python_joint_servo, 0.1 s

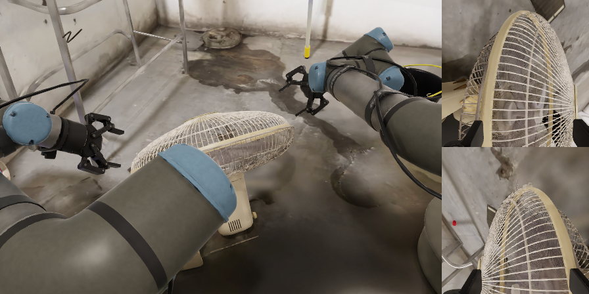R joints -78 -116 -78 -64 136 49, 676 -102 292, 0 71 -71, -53 -60 -60, 87. L joints -31 -67 -121 -104 45 -16, 403 347 298, 48 -57 -67, 84 8 54, 87. Camera -200 -2 863, 75 10 -66, 12 -99 -2
right.servo_j([-1.357, -2.029, -1.357, -1.125, 2.366, 0.849])
right.gripper.move(0.087)
left.servo_j([-0.548, -1.163, -2.106, -1.811, 0.793, -0.288])
left.gripper.move(0.087)

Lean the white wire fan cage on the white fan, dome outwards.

right.servo_j([-1.367, -2.050, -1.306, -1.168, 2.368, 0.835])
right.gripper.move(0.088)
left.servo_j([-0.529, -1.185, -2.065, -1.853, 0.797, -0.260])
